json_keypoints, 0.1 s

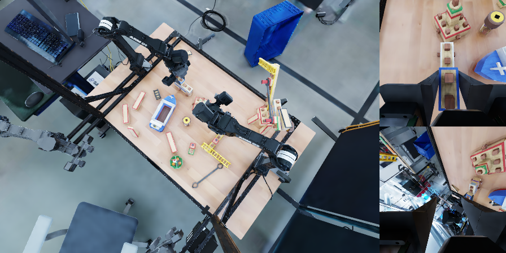R 72 -43 248, 68 52 -52, -71 29 -64, 49. L 98 190 89, -1 -50 -87, -100 0 1, 31. Camera -271 -193 1109, 18 16 -97, 65 -76 0
{"right": {"points": [-10.1, -105.0, 309.6, 96.2, -52.7, 269.9, 47.1, -32.7, 225.4]}, "left": {"points": [98.6, 250.0, 193.1, 72.1, 190.5, 89.2, 123.3, 190.4, 88.7]}}

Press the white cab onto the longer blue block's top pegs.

{"right": {"points": [-10.1, -105.0, 309.6, 96.2, -52.7, 270.0, 47.1, -32.6, 225.4]}, "left": {"points": [98.1, 250.1, 192.1, 87.3, 190.7, 87.9, 107.3, 190.5, 87.9]}}
